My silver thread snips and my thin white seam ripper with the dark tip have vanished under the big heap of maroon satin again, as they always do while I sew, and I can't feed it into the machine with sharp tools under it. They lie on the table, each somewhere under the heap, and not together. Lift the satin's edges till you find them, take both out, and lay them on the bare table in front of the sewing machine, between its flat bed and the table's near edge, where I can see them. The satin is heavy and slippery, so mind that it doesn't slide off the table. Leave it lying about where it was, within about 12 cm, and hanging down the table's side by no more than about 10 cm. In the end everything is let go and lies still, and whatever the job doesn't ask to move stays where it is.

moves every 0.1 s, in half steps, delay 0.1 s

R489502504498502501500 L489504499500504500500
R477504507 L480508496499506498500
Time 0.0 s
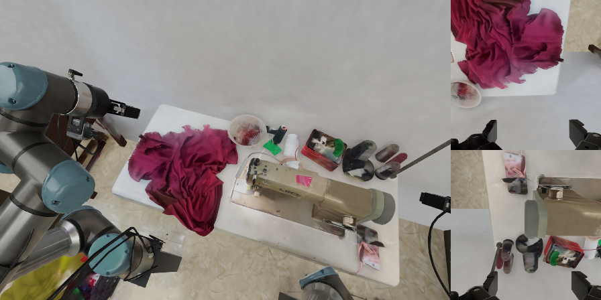C563 R634646288513588545404500528088 L429640354516586549405499532088

R443508518495508506500 L450518493501518496500
R412512527494512508500 L423528488500526492500
R368520541491520511500 L383542482498540488500
R334524553488524514500 L352552477500550485500
R308528562486528515500 L328562474499558484500
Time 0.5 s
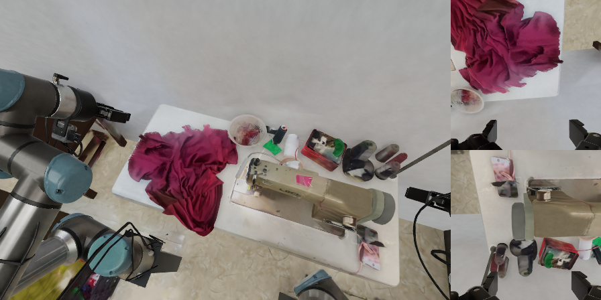C563 R624647292512590542406497533088 L420643353523586546409502542088

R290530565486530515500 L313564470502562480500
R282528568486532515500 L304566469502564479500
R277530569486532515500 L297566467503566476500
R275530570486532515500 L293566466503568476500
R273530571484532517500 L288568465502568474500
